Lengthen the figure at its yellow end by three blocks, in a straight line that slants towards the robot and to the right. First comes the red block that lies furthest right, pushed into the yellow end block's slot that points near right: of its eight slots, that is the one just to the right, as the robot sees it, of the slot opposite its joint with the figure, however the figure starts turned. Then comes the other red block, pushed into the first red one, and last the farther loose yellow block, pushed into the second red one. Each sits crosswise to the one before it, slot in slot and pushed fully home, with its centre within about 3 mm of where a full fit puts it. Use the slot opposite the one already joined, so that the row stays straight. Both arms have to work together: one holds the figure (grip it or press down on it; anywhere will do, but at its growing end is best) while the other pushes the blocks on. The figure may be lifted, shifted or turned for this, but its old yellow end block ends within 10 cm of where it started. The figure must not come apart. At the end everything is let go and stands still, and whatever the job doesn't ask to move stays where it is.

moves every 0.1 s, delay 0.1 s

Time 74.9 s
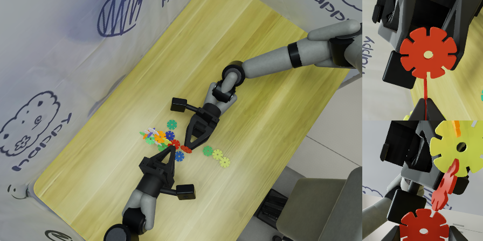C578 R506677266449469420484595474032e598640321 L497679268545533583516589457001e506628162

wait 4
R499500500
R498501500
R498500501
R498500501
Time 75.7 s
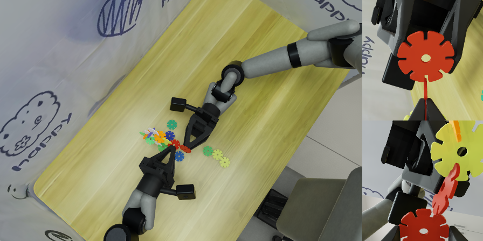C578 R505677266449469420484595473032e598640321 L497679268545533583516589457001e506628162

R498500501
hold
hold
hold
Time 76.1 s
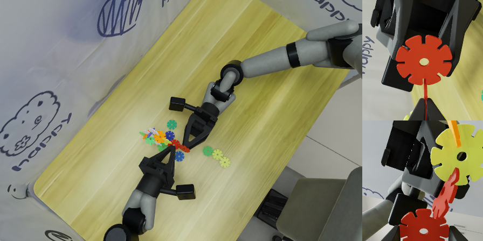C578 R505677266449469420485595473032e597640321 L497679268545533583516589457001e506628162

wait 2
R499500501
hold
R499500501
R498500501
R498500502
R498500502
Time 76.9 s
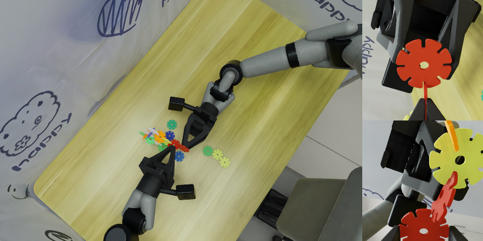C578 R504677266449469420485595473032e597640321 L497679268545533583516589457001e506628162

R498500502
R498500502
R499500501
hold
